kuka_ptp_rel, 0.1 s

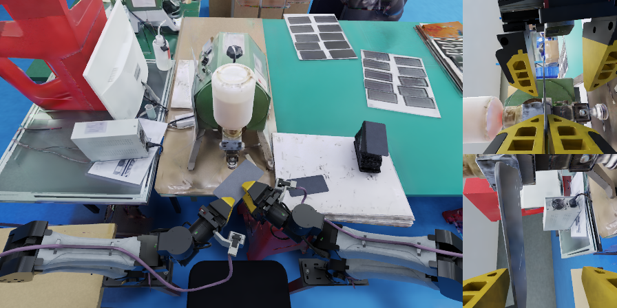R joints 67 57 20 33 19 90, 178 -20 230, 66 75 -5, -2 -5 -100, 57. L joints -86 53 21 30 -43 90, 137 26 251, 74 -67 -1, 0 2 -100, 2. Camera -115 40 868, 55 -3 -84, -1 -100 2

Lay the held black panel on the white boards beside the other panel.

R: PTP_REL {A1 0.12, A2 0.00, A3 -0.05, A4 -0.14, A5 0.12, A6 -0.04}
R: GRIP(55.9)
L: GRIP(0.0)
